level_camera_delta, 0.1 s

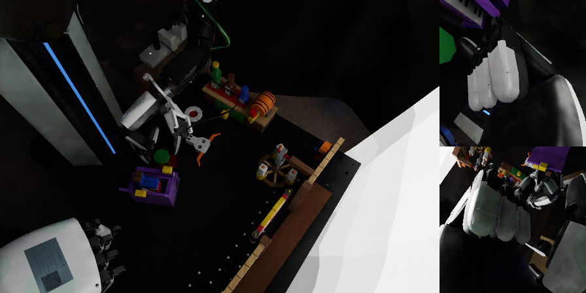R -195 445 69, -19 77 61, -94 4 -35, 41, tips 38 105 71, 39 39 77, 24 75 5, 40 72 -8, 55 71 -20. L -141 632 323, 12 95 -30, -92 0 -39, 42, tips 16 -106 82, 17 -38 84, 14 -73 18, 31 -74 7, 48 -74 -3. Camera 665, 0 88 48, 100 0 0

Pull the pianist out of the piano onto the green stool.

R497500505495506486506t500499500 L512461509497497500505t500501500i500500500m500500500
